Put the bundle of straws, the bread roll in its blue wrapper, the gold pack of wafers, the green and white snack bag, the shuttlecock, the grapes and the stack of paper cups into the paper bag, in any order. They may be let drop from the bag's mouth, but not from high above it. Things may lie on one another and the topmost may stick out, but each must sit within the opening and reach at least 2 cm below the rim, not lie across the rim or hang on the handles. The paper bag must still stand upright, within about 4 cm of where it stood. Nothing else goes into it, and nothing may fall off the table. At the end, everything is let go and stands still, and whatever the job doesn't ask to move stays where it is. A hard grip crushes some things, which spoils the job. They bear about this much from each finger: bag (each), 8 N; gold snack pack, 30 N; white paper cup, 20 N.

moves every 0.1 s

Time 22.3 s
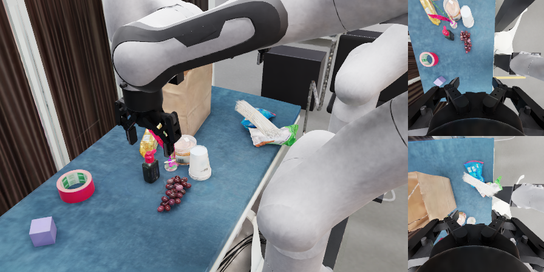C535 R529617513498600500587502451085e633534454 L468618403501600502587500451085e572534345

R501504504498497500500 L498502509501499500500
R502508508496494500500 L496505519502498499500
R504515515492487499500 L494509532503497499500
R506523521489482499500 L492513544504496498500
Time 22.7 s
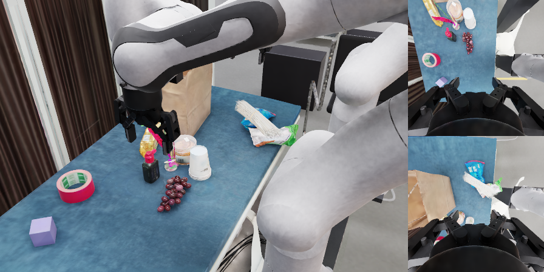C535 R530618515498600497590501457085e632533456 L467618407499600504587502452085e570533346

R505529525486479498500 L491516551504495497500
R503531527485477498500 L490517555504495496500
R500532527485476498500 L489517555504495495500
R498532526484476498500 L489517555504495495500
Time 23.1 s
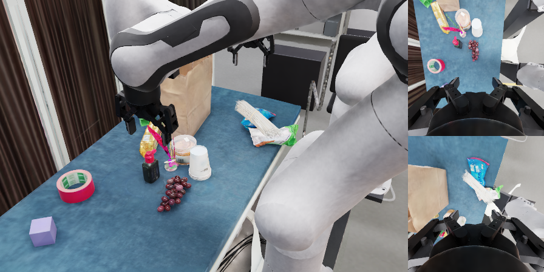C535 R534626523500599484598496478085e626530464 L465622420500600508589503455085e562530351

R498532524484476497500 L488517555505495495500
R498533523484475497500 L488517555505494496500
R499533521483475497500 L489517555505494496500
R499533520483475497500 L489517555504494496500
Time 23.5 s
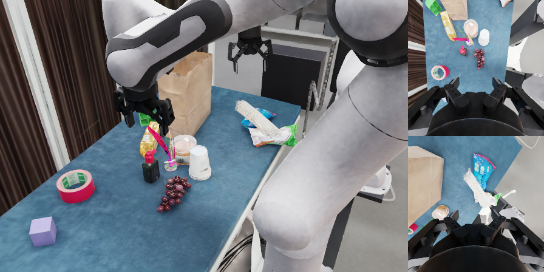C535 R536635530506596472600494503085e614527474 L462625434502599513591504459085e552527357

R499534518483475496500 L490517555504494496500
R498535517484475496500 L489517556505495496500
R497536515484475496500 L489517556505495496500
R497538513484475496500 L489518555505494496500
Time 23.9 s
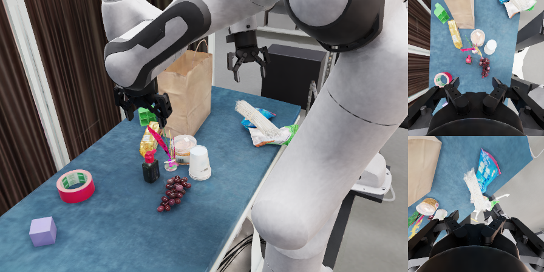C535 R537644534516591462596495528085e598527483 L459629448503598517593504462085e543526364

R497538510484476496500 L489518555505494496500
R497539508484477497500 L489518556505494496500
R497533506486481497500 L489518556505494496500
R496527504489485497500 L489518556505494496500
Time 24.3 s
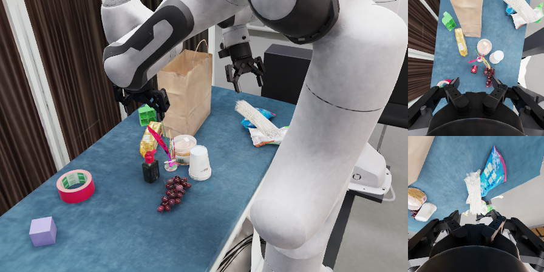C535 R537654536527585455587498548085e583530489 L457633461503597522594504467085e534526371

R496517502492490498500 L489519556505494496500
R495508500495494499500 L489519556505494496500
R495502499496497499500 L489519557505494496500
R496500498497499500500 L489519557505495496500
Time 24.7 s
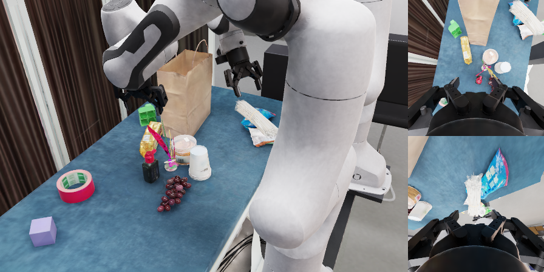C535 R537658537531583454584498554085e577532492 L454636475504596526596504471085e526528379

R496499497 L489520557505494496500
R497500497 L489521556506494495500
R498501498 L490525555506494495500
R499502499 L490528553506494496500
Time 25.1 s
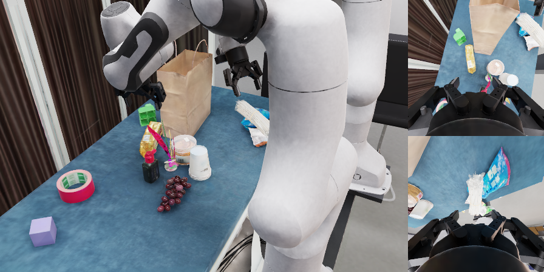C535 R536657537531582452584500554085e577532492 L451641488505595531597503475085e518532387

R500502500 L490534550506493496500
L491537546506493496500
L494531535505495496500
L495530527504495497500
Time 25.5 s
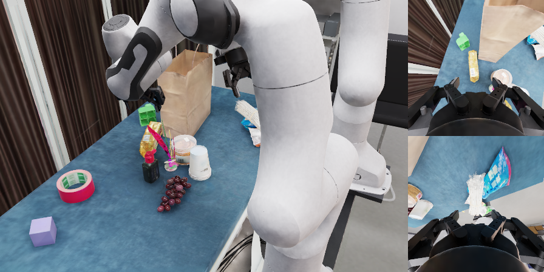C535 R536658537531582452584500554085e576533492 L449649498506593536598502480085e511538394

L496528522504496497500
L497525519504496498500
L498524517504496498500
L499518514503498498500
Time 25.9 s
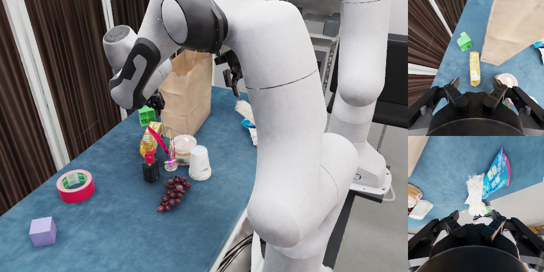C535 R536658537531582452584500554085e576533492 L449655502506592538599501484085e507541398

L500516511503498498500
L500514509503499499500
L499514508
L500515507
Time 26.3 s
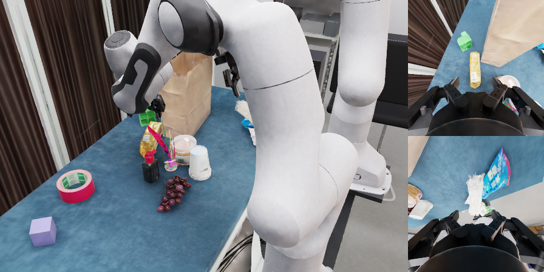C535 R536658537531582452584500554085e576533492 L448658503506592540599500485085e506542399

L500516506502500499500
L500516506
L500514506
L500511506
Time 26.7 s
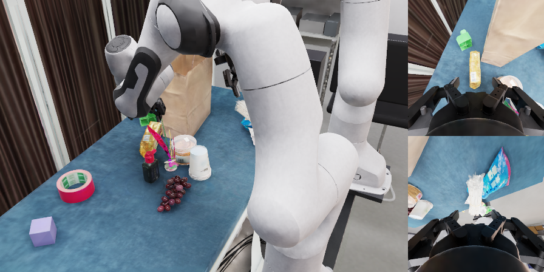C535 R536658537531582452584500554085e576533492 L449661503506592540599500486085e505543400

L500508506
L499506506
L499505506
L499505505
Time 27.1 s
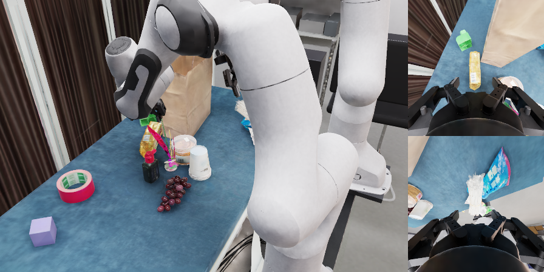C535 R536658537531582452584500554085e576533492 L449662504506591541599500485085e504544400

L499504503
L499503502
hold
hold
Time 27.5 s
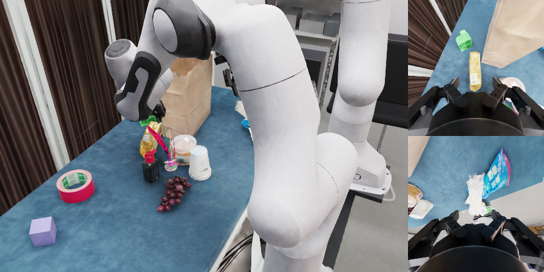C535 R536657537531582452584500554085e576533492 L448663504506591541599500485085e503545401

hold
L501498499
L501499499
L501499499
L501499499
L501499499
L501499499
L501499499
L501507507500499500487
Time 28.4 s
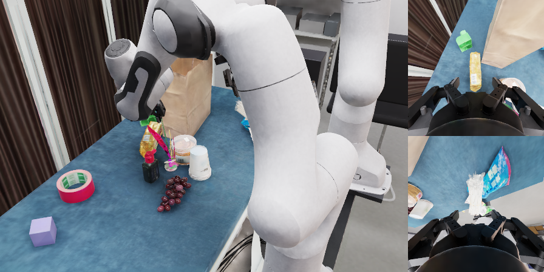C535 R537657537531582452584500554085e576532492 L448663505506591541599500485083e503545401

L501515515500498500487
L501525524500498500490
L500535532
L499544530500497500500
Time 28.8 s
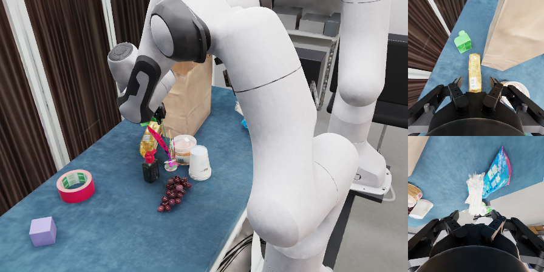C535 R537657537531582452584500554085e576532492 L449666508507591542599500485072e502548404

L498549525500497500500
L496547516499497500500
L495542511
L495534508
